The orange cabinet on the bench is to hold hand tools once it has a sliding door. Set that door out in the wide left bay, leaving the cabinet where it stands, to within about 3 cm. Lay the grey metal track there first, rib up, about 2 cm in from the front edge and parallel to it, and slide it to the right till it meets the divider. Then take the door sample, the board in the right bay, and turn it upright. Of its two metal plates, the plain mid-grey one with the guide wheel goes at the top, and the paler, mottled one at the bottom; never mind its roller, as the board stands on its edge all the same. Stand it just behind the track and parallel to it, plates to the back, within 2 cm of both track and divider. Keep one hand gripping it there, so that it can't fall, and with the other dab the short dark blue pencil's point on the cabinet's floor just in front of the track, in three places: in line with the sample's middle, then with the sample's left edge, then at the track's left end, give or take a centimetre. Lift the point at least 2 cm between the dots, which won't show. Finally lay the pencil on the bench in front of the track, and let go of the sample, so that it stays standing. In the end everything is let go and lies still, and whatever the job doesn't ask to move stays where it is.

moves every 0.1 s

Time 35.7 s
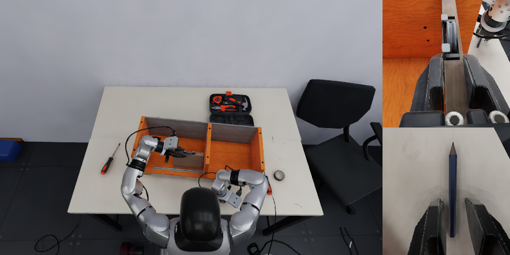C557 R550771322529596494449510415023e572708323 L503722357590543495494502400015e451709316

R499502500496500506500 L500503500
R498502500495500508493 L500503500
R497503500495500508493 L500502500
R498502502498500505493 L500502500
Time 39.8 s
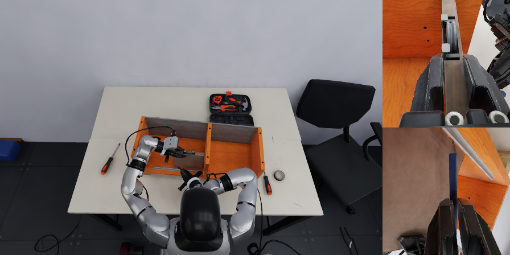C557 R498737345451545575435538434006e561708327 L503722357590543495494502400015e451709316

R500498502 L500503500
R500498501 L500503500
R500498501 L500502500
L500503500
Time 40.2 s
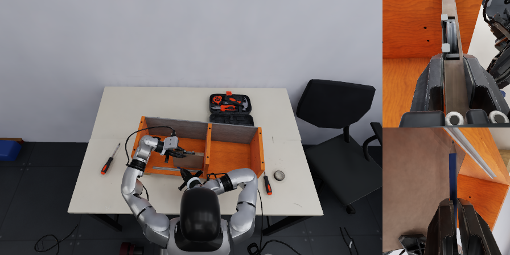C557 R498737345451545575434538435006e561709327 L503722357590543495494502400015e451709316

L500503500
L500502500
L500503500
R500506501 L500503500
R500512501 L500502500
R500518502 L500502500
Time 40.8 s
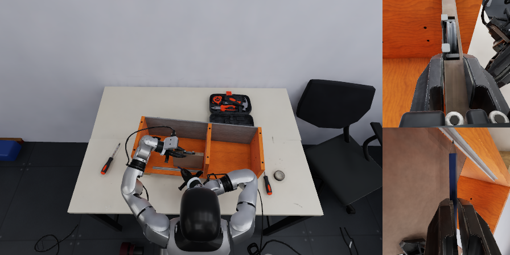C557 R498738346451544575434537435006e562710326 L503722357590543495494502400015e451709316

R500521501 L500503500
R499518501 L500502500
R499515501 L500503500
R499508500 L500503500
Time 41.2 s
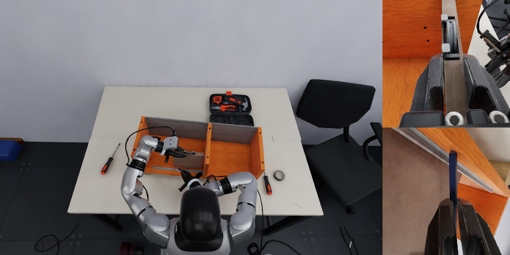C557 R498744347451544576433537436006e562714325 L503722357590543495494502400015e451709316

R499504499 L500503500
R499504498 L500502500
R499504498 L500502500
R499504497 L500503500
